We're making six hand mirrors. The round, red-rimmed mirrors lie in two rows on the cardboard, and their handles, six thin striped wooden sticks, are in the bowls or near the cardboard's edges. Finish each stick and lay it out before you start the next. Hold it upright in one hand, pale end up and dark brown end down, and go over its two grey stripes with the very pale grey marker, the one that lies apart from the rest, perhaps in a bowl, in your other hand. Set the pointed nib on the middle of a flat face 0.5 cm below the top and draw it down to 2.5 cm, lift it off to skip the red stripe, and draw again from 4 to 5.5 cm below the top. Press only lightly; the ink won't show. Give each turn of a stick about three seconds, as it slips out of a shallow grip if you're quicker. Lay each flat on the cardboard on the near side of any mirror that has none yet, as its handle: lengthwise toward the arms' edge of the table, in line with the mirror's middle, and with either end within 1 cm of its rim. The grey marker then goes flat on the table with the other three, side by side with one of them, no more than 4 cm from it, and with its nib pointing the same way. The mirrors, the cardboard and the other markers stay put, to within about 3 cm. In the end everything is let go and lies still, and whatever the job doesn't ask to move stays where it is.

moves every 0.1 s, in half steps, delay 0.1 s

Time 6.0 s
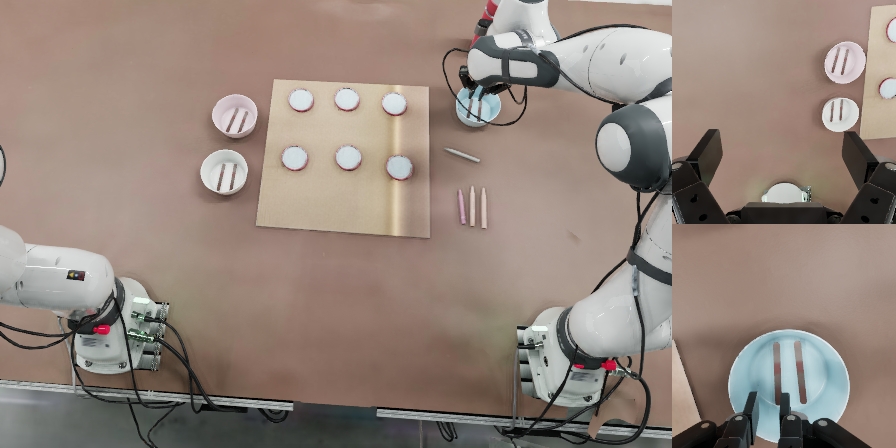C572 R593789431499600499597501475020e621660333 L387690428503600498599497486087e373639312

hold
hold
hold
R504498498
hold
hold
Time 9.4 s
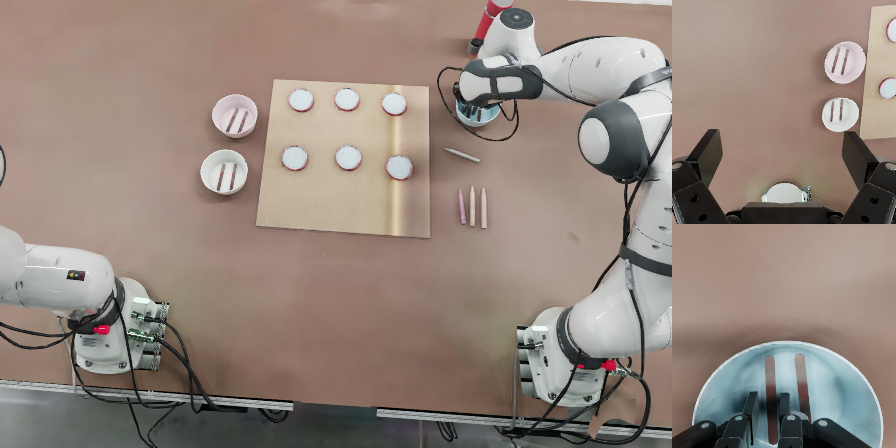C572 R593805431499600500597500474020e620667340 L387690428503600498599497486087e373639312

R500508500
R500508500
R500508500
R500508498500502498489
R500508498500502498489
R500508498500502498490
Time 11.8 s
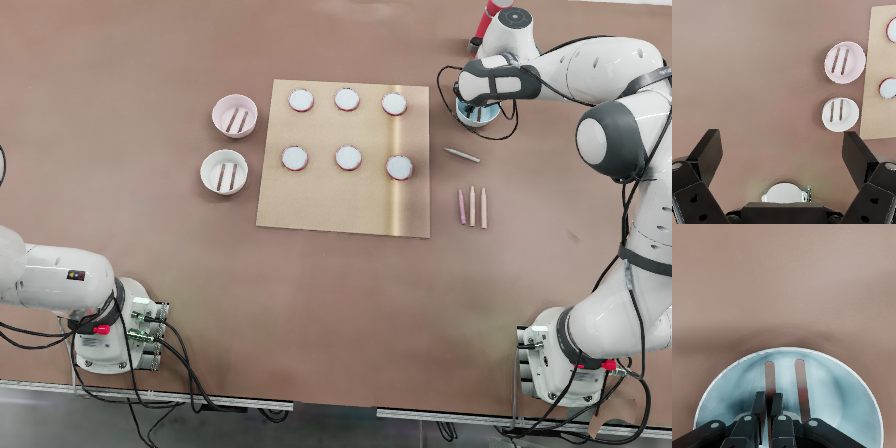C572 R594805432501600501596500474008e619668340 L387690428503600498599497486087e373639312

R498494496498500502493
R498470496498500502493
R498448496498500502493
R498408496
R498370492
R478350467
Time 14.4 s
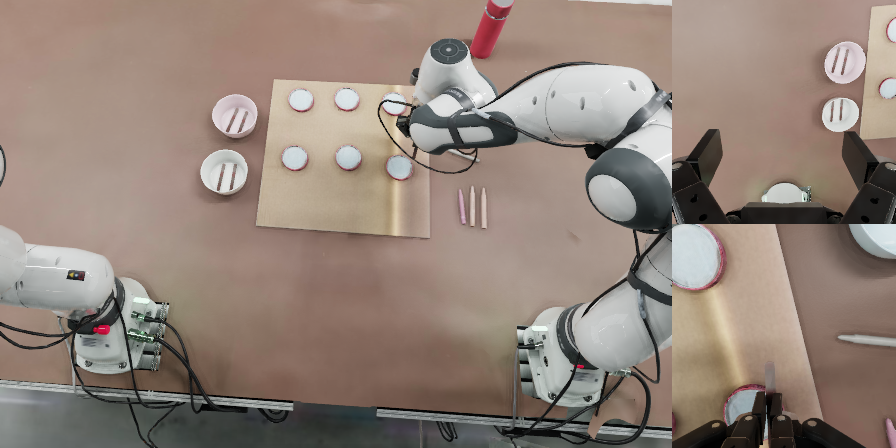C572 R552789395500600498596499474007e609652319 L387690428503600498599497486087e373639312

R466482434
R464482432
R464482430
R457482425
R468480436
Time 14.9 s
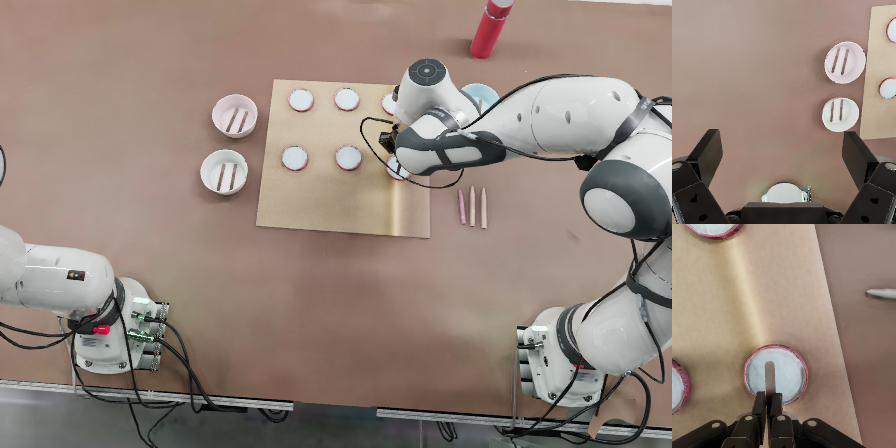C572 R541791384500600498596499473007e606652316 L387690428503600498599497486087e373639312

R466482434
R464484434
R455486427
R468486440
R468504444
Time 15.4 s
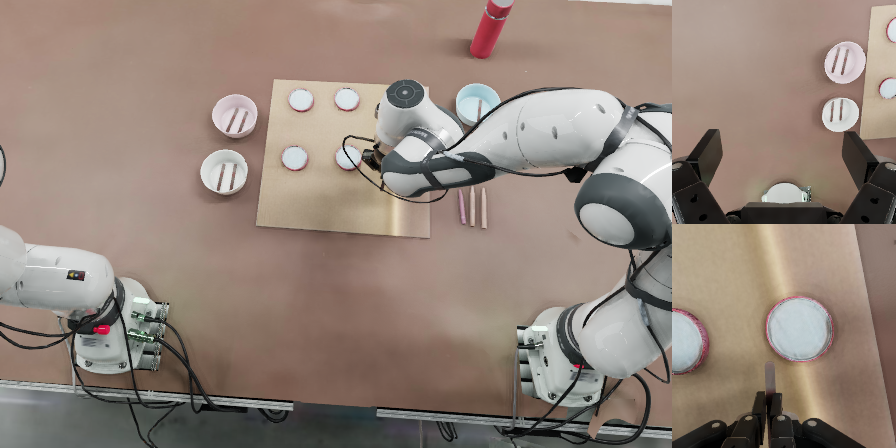C572 R531792374500600499596499473007e602652314 L387690428503600498599497486087e373639312

R475518451
R475528453
R482526463
R488528475
R497524484
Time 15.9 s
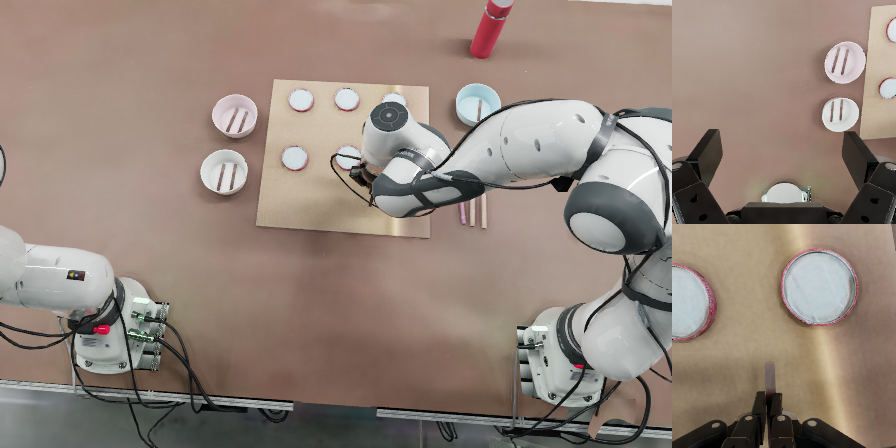C572 R525797366501600499596499474007e598654313 L387690428503600498599497486087e373639312

R500522492
R502516494
R502512496
R502508498
R502506498
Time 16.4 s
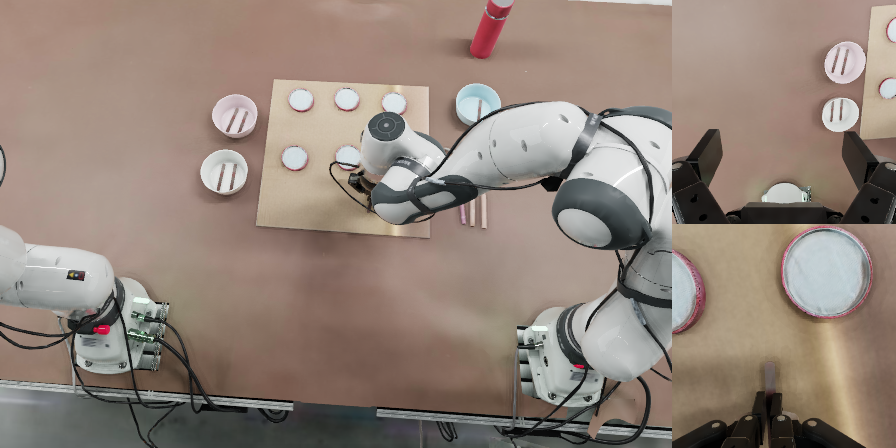C572 R525803364500600499596499474007e596657315 L387690428503600498599497486087e373639312

R502502500
R502502500
R500502502
hold
R500496502
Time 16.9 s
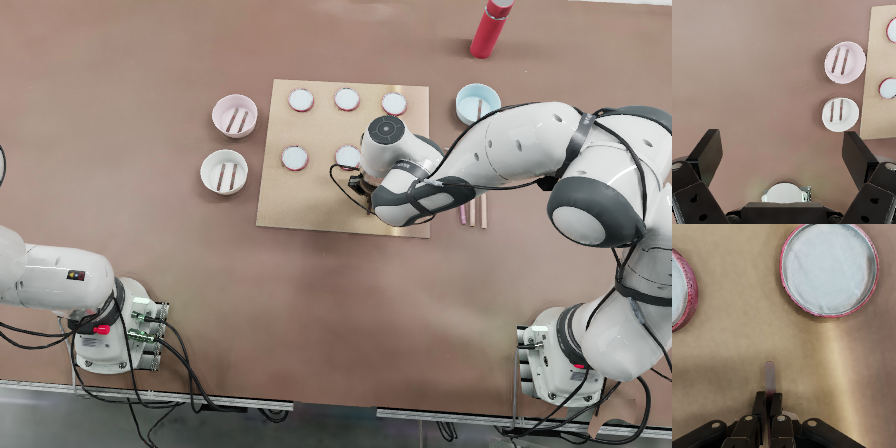C572 R525805364500600499596499474007e595658316 L387690428503600498599497486087e373639312

R500496502
R500496502
R502496500
R502496500
R504496498
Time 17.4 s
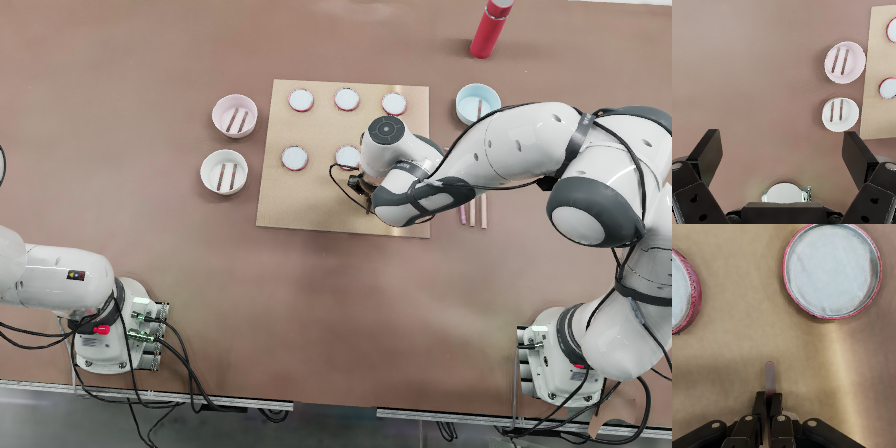C572 R524805364500600500596500474007e595658316 L387690428503600498599497486087e373639312

R504496498
R504496496
R504496496
R504496496
R504496498
R504496498
R504496498
R504496498
R504496498
R504496498
R504496498
R502496498
R500496500
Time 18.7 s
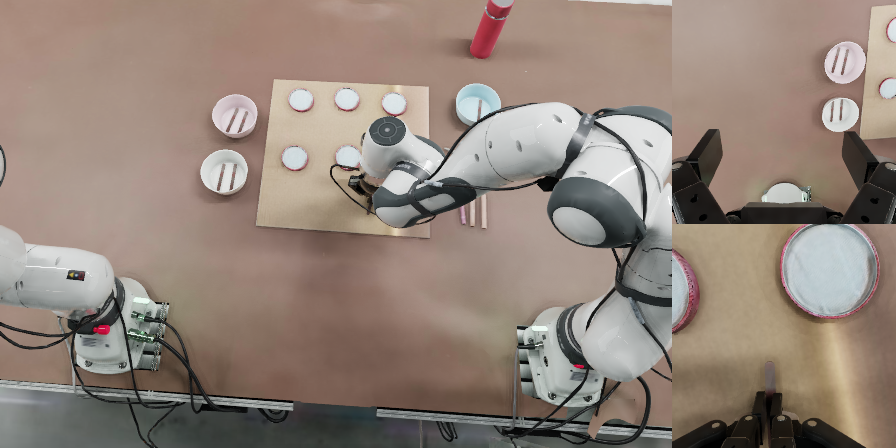C572 R525805364500600500596500474007e595658316 L387690428503600498599497486087e373639312

R500496502
R498496502
hold
hold
hold
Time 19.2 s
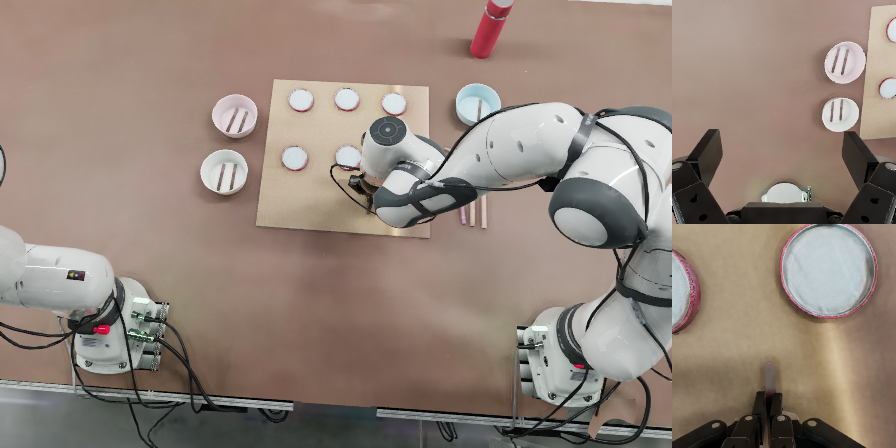C572 R525805364500600500596500474007e596657316 L387690428503600498599497486087e373639312

hold
R500500500500500498540
R500500500500500498540
R500500500500500498540
R500500500500500498540
R500500500500500498540
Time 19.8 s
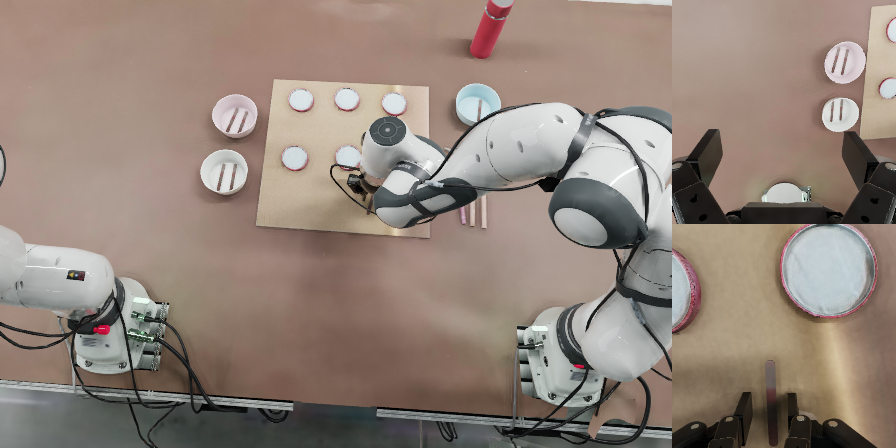C572 R525805364500600500596500474037e595657316 L387690428503600498599497486087e373639312

R500500500500500500540
R500500502500500500532
R500500502500500500520
R500500502500500500508
hold
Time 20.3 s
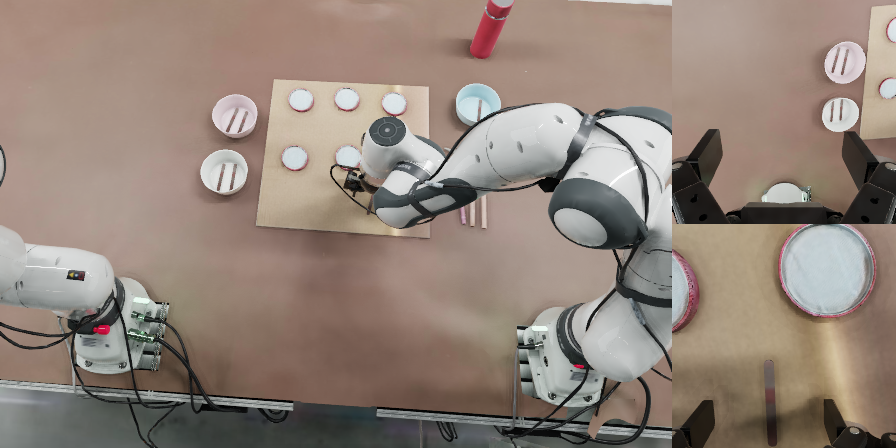C572 R525805364500600500596500474087e595657316 L387690428503600498599497486087e373639312

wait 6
R498496500
R500490500
R500468500
R500446500
R504420502
R508404501
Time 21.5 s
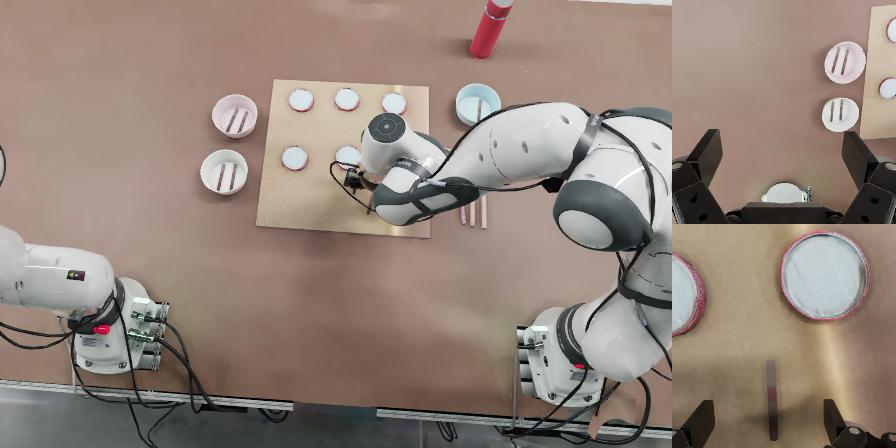C572 R525800365501600501596499474087e597655314 L387690428503600498599497486087e373639312

R520398505
R533400508
R541422509494498504500
R547442507494498504500
R534472498494498504500
